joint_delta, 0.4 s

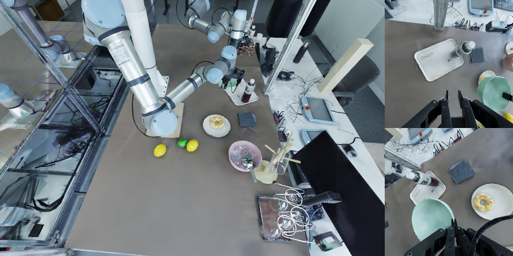R joints 57 -61 100 -80 131 76, 583 -258 245, 11 27 -96, -34 -90 -29, 2. L joints -49 -158 -67 -95 -129 -58, 641 -24 273, 1 -23 -97, -3 -97 23, 28. Camera 411 -1134 1001, -3 57 -82, 100 6 1

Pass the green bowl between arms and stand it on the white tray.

R500500500500500500498 L554429566443521426501
